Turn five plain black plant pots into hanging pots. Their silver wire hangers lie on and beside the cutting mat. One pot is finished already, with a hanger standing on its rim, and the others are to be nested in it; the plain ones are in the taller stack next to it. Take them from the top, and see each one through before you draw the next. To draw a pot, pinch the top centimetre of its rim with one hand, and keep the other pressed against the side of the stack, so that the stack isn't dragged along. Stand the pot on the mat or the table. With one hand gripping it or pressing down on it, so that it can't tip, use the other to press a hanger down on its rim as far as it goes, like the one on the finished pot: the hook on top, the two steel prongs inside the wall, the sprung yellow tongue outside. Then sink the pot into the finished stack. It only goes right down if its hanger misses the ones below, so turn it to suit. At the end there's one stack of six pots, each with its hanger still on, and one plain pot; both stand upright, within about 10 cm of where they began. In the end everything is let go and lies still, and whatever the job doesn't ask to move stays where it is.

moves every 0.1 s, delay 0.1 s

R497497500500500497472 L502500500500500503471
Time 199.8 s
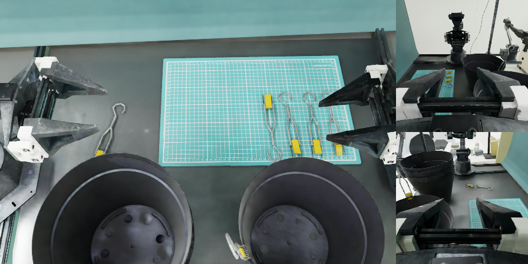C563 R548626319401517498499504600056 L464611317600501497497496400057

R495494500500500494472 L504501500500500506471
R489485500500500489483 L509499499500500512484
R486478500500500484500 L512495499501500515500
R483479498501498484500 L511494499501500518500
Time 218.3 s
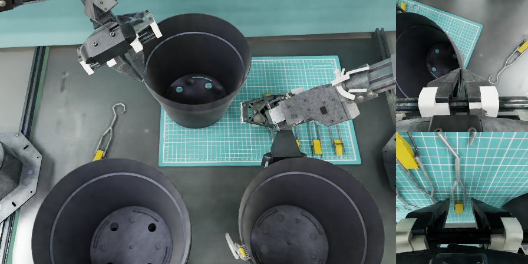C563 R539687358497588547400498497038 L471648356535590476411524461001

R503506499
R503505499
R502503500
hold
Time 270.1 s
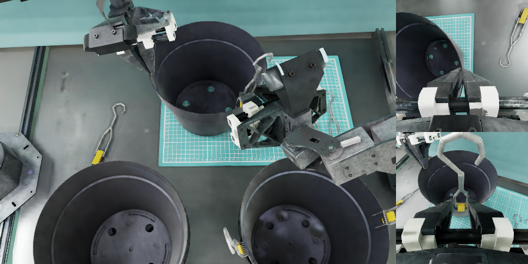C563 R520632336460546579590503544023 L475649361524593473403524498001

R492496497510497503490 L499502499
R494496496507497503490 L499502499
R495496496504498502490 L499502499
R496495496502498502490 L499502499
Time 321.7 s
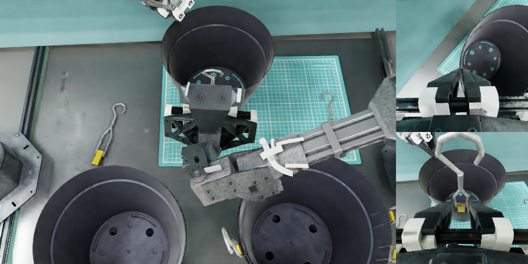C563 R505642343507536593600502492023 L488648395541591512568479430001

R501506499497501500490
R501506499497500499490
R501506499497500499490
R501506500497501499490
R501506499497500499490
R501506499497500499490
R501506499497501500490
R501506499497501500490
R501506500497501499490
R501506499497500499490
R501505499497500499517
R501505499497500499517
R500501496497500500514
R500493494
R504489486498499500500 L500498501500499500528
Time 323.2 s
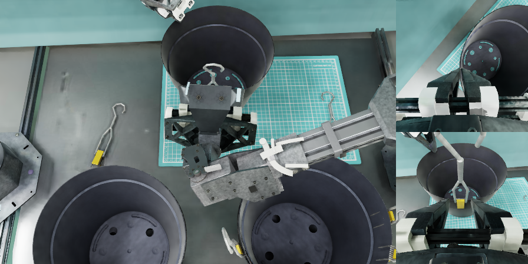C563 R505644342507540591600501492038 L488648395541591513568479430001

R508487479496497501500 L500498501499499500528
R517487479491493503500 L499491499499500500519
R526487485487491504500 L498484498
R531490499485490505500 L494478487500503499500
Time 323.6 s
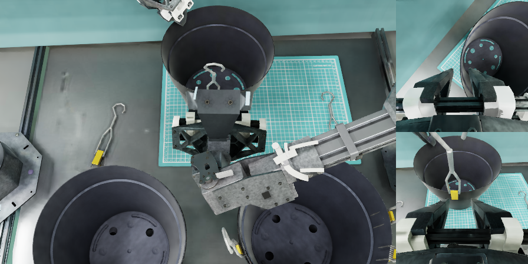C563 R508644338506545589600499494038 L488649394539591512568480430027

R532492509484490505500 L490473476501505498500
R522494509489493504500 L491477479501504498500
R518495515491495503500 L491484473500505499500
R517496517491494502500 L489490466500506500500
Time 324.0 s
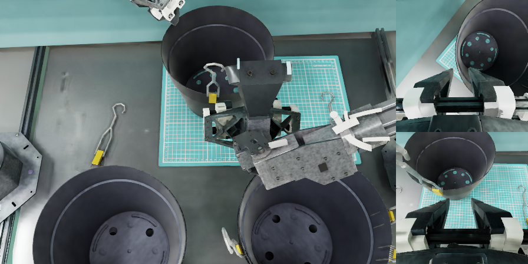C563 R519643338493562578600503506038 L484643389539592510566480428027

R516494518491494503500 L490489464500506499500
R515495520492495503500 L490489462500507499500
R514496522492495502500 L488491461500507499500
R510496517495496501500 L491493471500505500500
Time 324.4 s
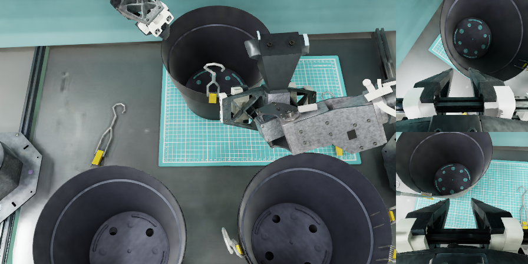C563 R524642343488569571599506512038 L480641379539592507562480424027

R510496519495496502500 L492493470499505500500
R510497521494495502500 L489494466499506500500
R508496518496497502500 L491495471499504500500
R508497521496498501500 L492495469499504500500
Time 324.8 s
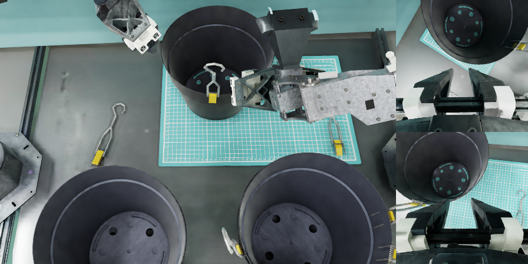C563 R528642350483575563598508516038 L476639366539592504556480420027

R508498521495496501500 L490496466499505500500
R508498525495496502500 L489496463499505500500
R508497526495497502500 L489496464499505500500
R507498523495496502500 L489498466499505501500
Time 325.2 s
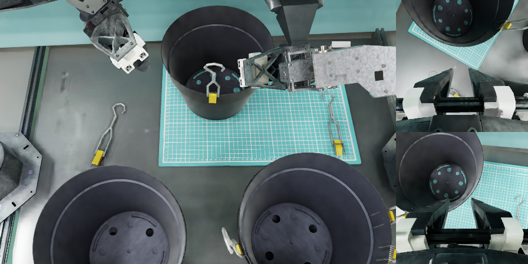C563 R531642357480579557597510520038 L472638355539592501552479417027

R506498522495496502500 L489499466499505501500
R505497522496497502500 L490499466499504501500
R505498522496497501500 L491499468499504501500
R504498520497497501500 L492500470499504501500
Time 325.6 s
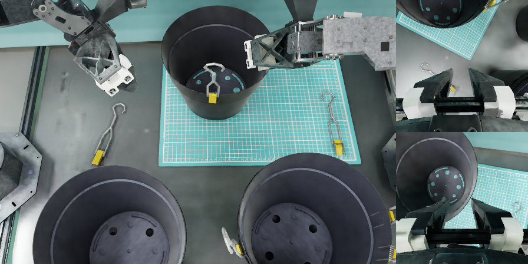C563 R533642365477583551596513523038 L468636343538592499548479414027

R503498519497498502500 L492501473499503501500
R501498518497498502500 L492501474499503501500
R501497518498497502500 L492501475499503501500
R500496517498498502500 L493502476499503501500
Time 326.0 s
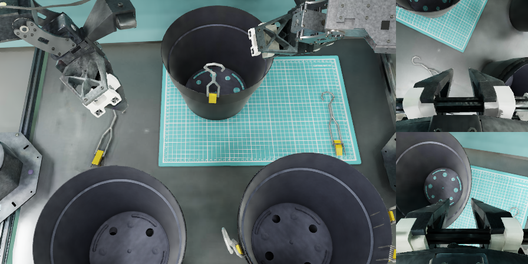C563 R535643371475585546596514525038 L465636334538593497544479413027

R499495516498498503500 L494502477499503501500
R498495516498498503500 L494502478499503501500
R498495517498498503500 L494502479499503501500
R497496517498498502500 L494503480
